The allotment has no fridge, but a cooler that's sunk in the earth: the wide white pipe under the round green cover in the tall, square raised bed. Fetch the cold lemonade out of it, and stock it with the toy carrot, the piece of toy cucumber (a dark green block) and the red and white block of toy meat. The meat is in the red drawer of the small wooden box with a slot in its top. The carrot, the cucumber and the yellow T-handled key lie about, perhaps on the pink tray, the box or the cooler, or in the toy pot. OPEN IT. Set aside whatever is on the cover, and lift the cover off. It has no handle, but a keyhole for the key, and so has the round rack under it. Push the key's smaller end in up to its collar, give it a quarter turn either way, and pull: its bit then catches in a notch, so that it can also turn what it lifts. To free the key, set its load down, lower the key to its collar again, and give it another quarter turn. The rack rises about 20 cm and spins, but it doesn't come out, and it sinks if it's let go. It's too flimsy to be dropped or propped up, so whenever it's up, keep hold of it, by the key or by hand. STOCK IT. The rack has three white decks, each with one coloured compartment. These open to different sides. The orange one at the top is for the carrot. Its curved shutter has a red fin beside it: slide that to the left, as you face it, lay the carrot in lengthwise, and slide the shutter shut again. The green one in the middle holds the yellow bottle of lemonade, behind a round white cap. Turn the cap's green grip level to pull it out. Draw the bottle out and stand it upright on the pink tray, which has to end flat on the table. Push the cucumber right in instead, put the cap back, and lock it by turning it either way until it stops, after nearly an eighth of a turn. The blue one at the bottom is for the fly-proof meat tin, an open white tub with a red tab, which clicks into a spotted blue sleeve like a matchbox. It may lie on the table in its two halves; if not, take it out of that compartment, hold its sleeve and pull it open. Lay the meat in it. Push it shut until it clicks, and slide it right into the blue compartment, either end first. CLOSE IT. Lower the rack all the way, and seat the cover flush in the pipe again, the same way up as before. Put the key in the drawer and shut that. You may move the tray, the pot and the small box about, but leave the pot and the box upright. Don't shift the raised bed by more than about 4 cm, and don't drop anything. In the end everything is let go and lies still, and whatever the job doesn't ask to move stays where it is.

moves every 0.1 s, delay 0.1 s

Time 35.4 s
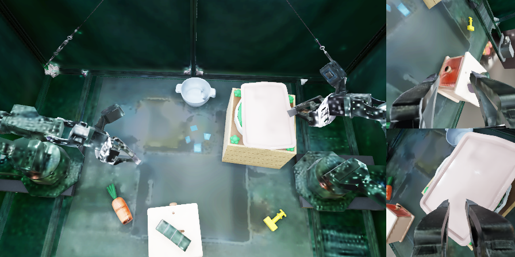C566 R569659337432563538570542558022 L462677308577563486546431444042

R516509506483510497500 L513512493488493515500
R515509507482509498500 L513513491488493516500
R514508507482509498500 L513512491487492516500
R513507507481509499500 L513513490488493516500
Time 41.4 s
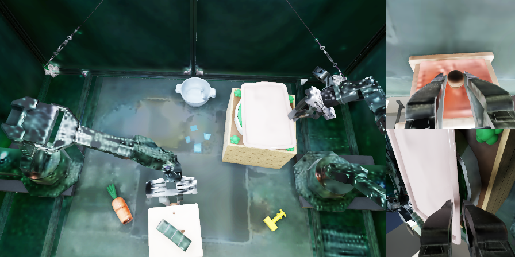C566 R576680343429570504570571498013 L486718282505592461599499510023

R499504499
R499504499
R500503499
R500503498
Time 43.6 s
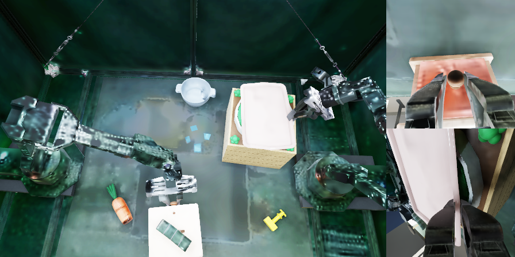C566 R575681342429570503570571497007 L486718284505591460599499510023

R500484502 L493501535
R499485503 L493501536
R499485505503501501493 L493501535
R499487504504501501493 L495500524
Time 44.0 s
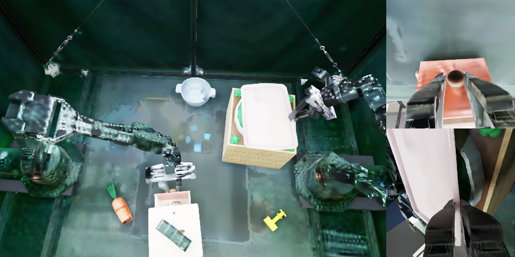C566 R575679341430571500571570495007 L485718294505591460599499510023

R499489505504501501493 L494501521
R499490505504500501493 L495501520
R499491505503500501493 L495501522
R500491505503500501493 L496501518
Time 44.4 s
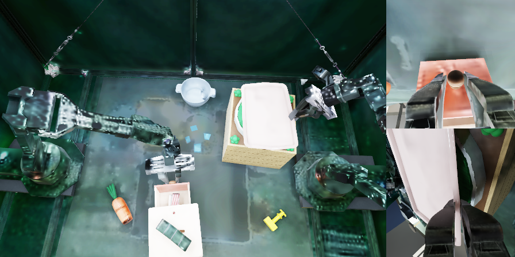C566 R575678341430571501571570495007 L484718301505591459599499510023

R500492505503501501493 L496501516
R499494504 L496500514
R500495503 L496500514
R500497502 L496501515
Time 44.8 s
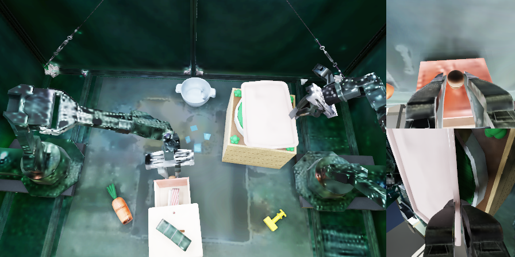C566 R575677342429571502571571497007 L484718304505591459599499510023

R500498501 L497501513
L496501512
L496501511
L496501509
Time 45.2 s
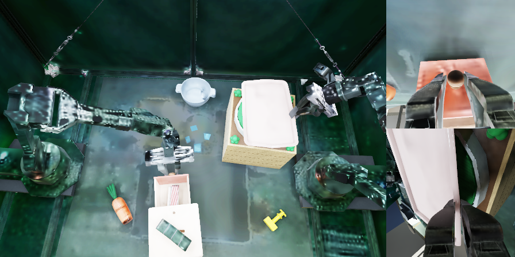C566 R575676342429571503570571497007 L484718306505591460599499511023

L497500507
L498500506
L497501506
L497501505501501501518
L497501506501501501518
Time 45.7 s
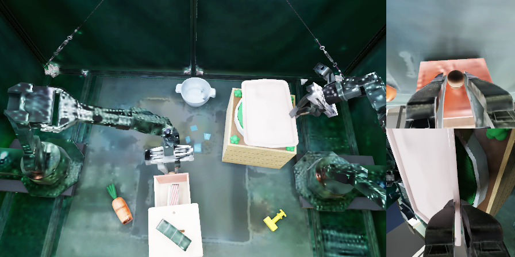C566 R575676342429571503570571497007 L484719307505591460599499510023

L498500504500500501515
hold
hold
hold
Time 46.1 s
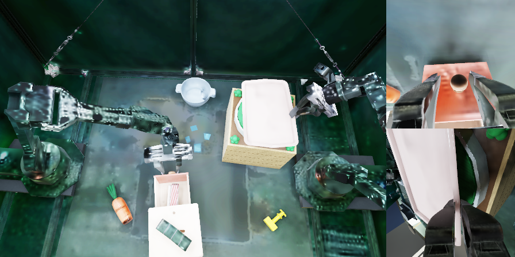C566 R575676342429571503570571497007 L483719309504592461600500510039

L502499500
L502499499
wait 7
R496495500 L500493503
R492490501500502500493 L500488507
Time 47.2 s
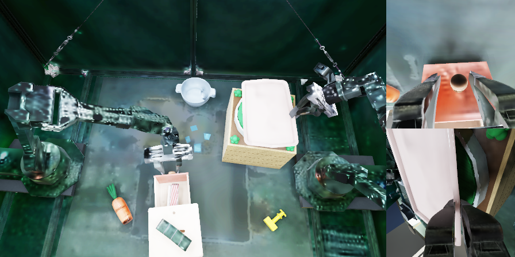C566 R575676342429571503570571497007 L483719308504592460599500510039

R483479501500505500493 L499475514
R476470501501507500493 L500462521
R470466499502508500493 L495456518502499498500
R467465498502508500493 L489455513504497499500
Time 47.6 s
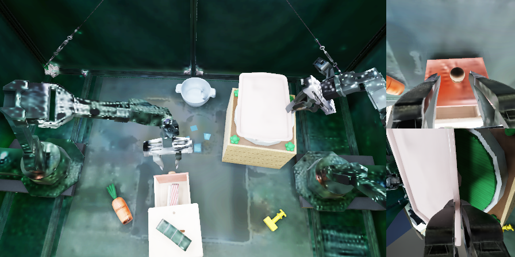C566 R569668343430571508570571489007 L482712313503591460599502510039

R468469497503508500493 L481463497506494500524
R470474497503507500493 L475472485508492501524
R476481497503505500493 L474482480507493502514
R477485498503505500493 L472491474507494502500
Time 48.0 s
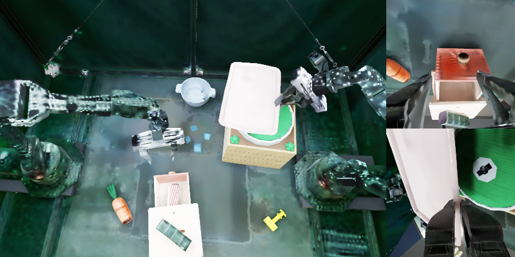C566 R558658342431571515568571481007 L476700313505594466598501519062

R476488498502506499493 L469495473508492503500
R475488497503506499493 L469497473508492503500
R473490497503506499493 L468502471508493503500
R471492498504506500493 L467507472509492503500
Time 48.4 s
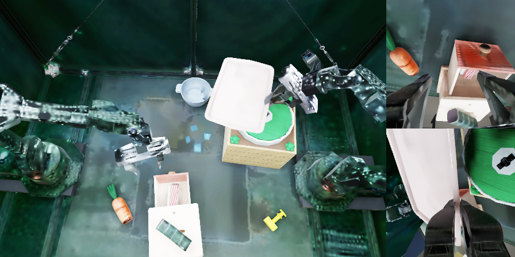C566 R550654341433572521567570475007 L466698305506597476595502530063

R471495498503506500493 L468509473509493503500
R469497498504506500493 L468513474508493503500
R468499498504506500493 L468517475508493503500
R468501498504505500493 L469519476508493503500
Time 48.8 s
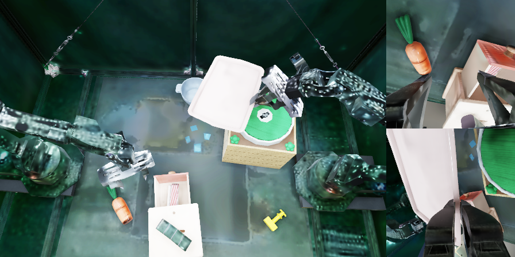C566 R539654340436572527564569468007 L455701296505599486591501542063

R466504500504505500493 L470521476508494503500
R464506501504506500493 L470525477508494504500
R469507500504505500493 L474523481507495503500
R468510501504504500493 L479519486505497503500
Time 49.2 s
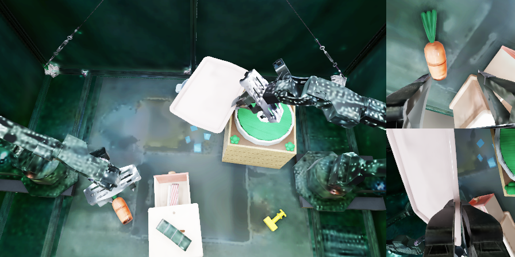C566 R528657340440573533562569462007 L446707288504600495586499551063

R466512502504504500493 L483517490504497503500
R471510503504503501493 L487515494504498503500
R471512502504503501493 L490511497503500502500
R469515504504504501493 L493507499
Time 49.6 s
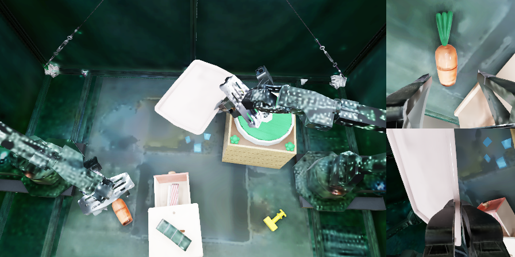C566 R517662341443573537560568458007 L442711284503600499584498554063

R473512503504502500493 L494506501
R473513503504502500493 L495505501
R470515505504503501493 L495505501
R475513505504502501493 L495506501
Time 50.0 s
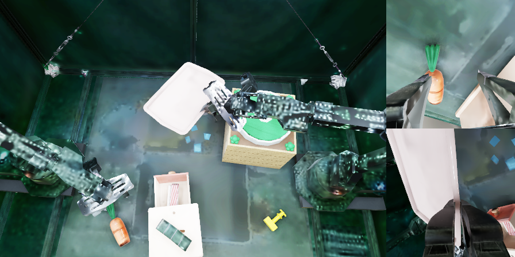C566 R508670343446573541557568455007 L441711284503600499584498554063

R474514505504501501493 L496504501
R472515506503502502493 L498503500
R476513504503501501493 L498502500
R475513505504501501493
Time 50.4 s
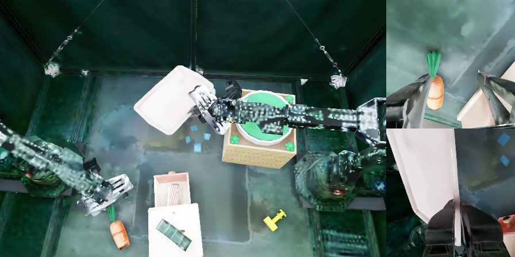C566 R499678345448573544555568452007 L440712284502600500584498554063

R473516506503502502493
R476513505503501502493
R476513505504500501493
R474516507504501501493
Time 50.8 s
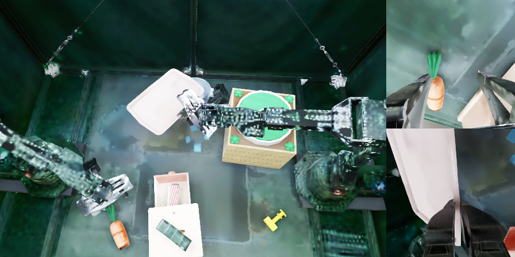C566 R491686348450573547553568450007 L440713285502600500584498554063

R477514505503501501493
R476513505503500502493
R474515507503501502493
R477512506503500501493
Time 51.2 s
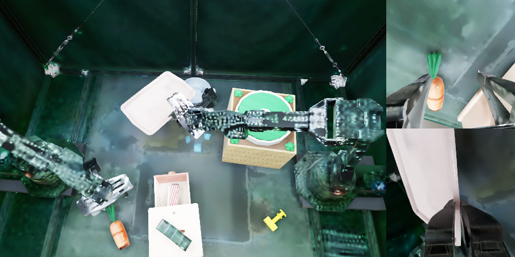C566 R483695351452573549551568448007 L440713285502600500584498554063

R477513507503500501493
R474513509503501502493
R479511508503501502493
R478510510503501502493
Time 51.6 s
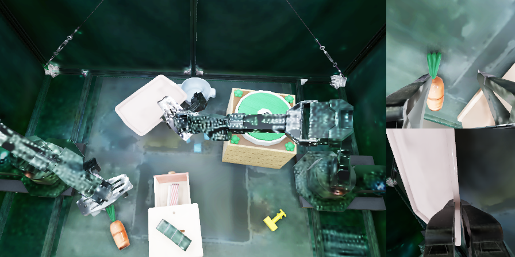C566 R476704354454573551550568446007 L440713285502600500584498554063

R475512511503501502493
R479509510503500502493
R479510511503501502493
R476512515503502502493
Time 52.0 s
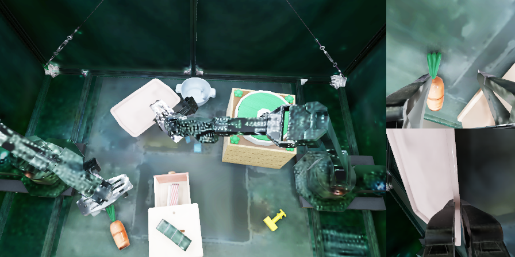C566 R468713356455573552549568445007 L440713285502600500584498554063

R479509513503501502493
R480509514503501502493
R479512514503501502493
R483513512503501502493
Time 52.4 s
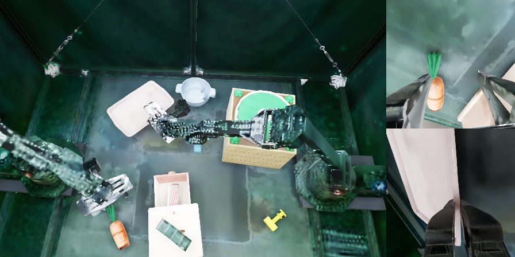C566 R462723360457573553547568444007 L440713285502600500584498554063

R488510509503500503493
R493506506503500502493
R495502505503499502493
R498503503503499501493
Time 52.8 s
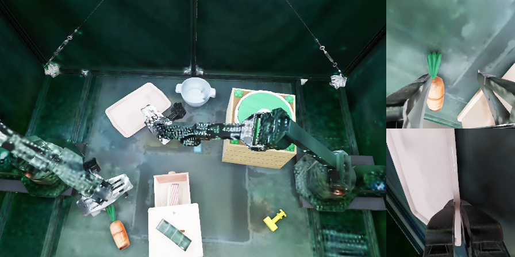C566 R458730362457572554545569444007 L440712285502600500584498554063

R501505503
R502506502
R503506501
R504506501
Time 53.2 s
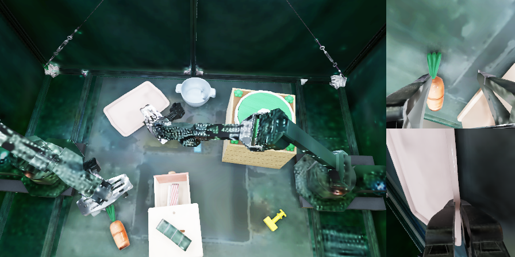C566 R457730363455570556544572446007 L440712285502600500584498554063

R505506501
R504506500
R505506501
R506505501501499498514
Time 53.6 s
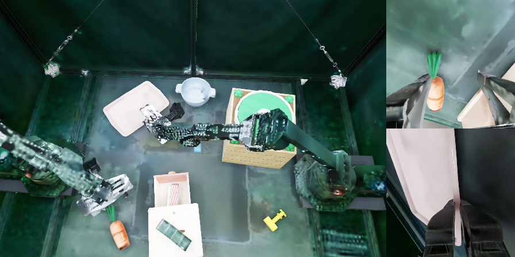C566 R457730363455570556544572446007 L440712285502600500584498554063

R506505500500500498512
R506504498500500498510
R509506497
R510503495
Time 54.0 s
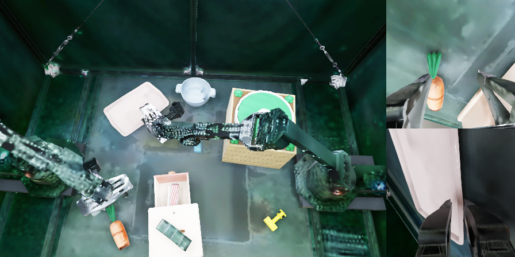C566 R456729364454569556543572446016 L440712285502600500584498554063

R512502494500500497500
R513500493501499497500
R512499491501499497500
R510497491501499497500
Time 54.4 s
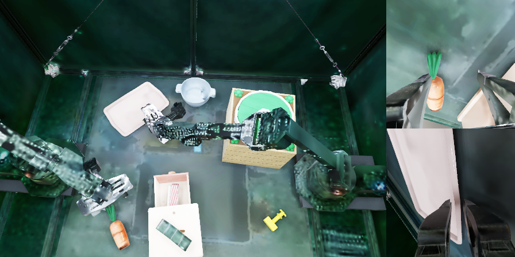C566 R458729363455570556542572445017 L440712285502600500584498554063

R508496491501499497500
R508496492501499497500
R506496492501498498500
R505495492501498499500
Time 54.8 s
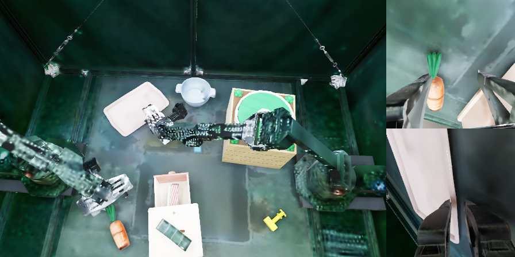C566 R459729363456570556543571444017 L440712285502600500584498554063

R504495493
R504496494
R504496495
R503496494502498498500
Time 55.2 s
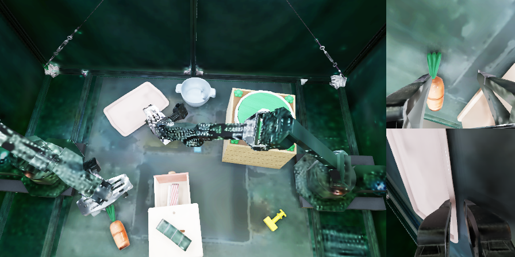C566 R460729362456570556543571444017 L440712285502600500584498554063

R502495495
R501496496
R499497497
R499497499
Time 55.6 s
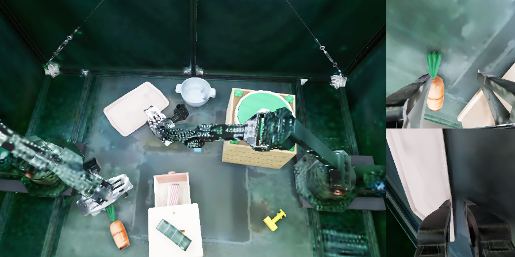C566 R461729361457571556545571445018 L440712285502600500584498554063

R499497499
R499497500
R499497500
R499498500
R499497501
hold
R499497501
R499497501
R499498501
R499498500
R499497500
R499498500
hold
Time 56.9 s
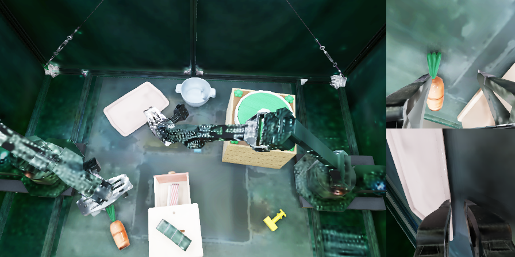C566 R461729360457571556546571446018 L440712285502600500584498554063

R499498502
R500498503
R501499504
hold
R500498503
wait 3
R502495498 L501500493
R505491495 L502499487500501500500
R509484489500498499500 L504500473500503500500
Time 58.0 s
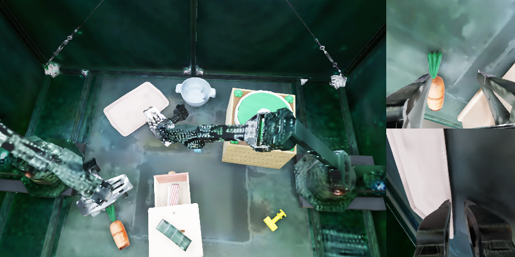C566 R461728360456571556546571446019 L440713284502600500584498553063

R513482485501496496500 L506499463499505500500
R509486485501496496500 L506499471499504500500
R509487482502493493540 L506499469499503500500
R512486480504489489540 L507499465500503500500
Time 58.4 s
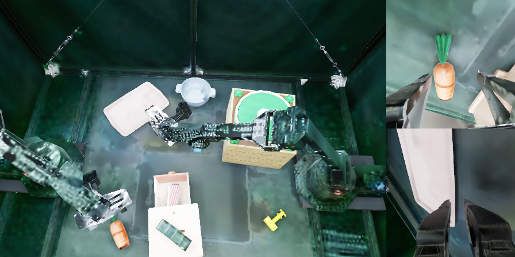C566 R464721357456571555549570448025 L441713274501600500587499549063

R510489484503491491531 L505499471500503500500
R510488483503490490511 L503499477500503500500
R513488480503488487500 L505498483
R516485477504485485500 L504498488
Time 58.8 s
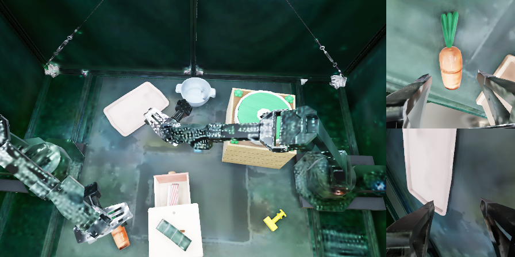C566 R467715352458574552564565459062 L441713265501600500589499546063

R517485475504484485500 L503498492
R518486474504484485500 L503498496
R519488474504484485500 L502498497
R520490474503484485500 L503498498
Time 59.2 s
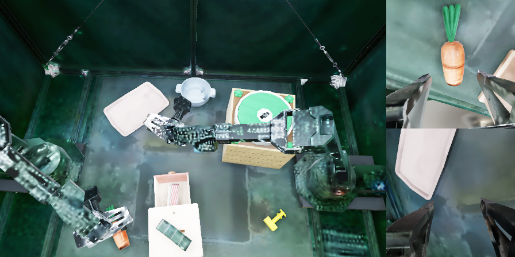C566 R473708345462579548581553476062 L441713263501600500589499545063

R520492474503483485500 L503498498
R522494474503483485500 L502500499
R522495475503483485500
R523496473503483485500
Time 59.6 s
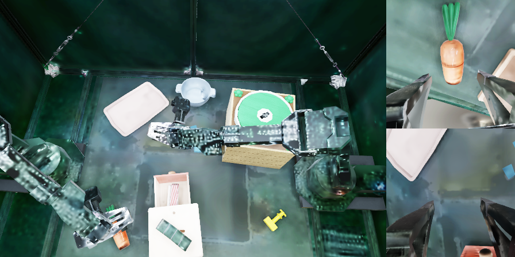C566 R479703337467583544592539497062 L442713263501600500589499546063

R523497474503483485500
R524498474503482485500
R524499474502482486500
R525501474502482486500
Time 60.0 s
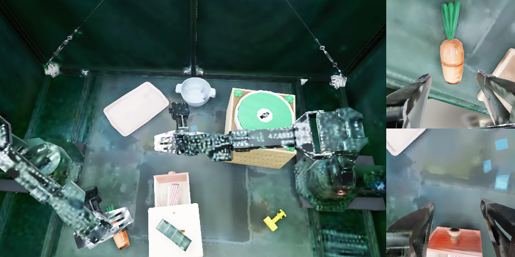C566 R487699329472587540596522519062 L442712263501600500589499546063

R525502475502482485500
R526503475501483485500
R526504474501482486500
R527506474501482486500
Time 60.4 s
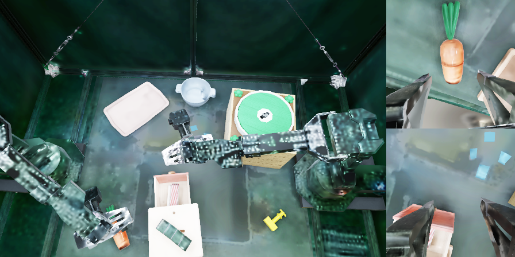C566 R495697321478591536591507541062 L442712262501600500589499546063

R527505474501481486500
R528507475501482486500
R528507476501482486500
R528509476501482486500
